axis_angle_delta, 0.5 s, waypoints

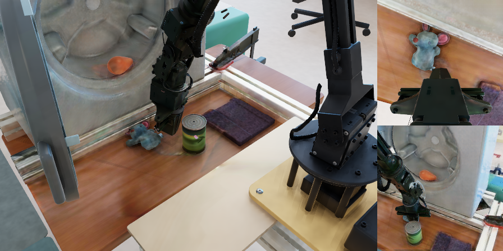R 272 36 33, 14 6 -99, 38 -92 0, 0. Camera -105 295 417, 60 -48 -64, -63 -78 -1

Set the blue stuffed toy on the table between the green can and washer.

position: 1.1 2.5 1.7; rotation: -0.08 0.39 -0.92 15.4
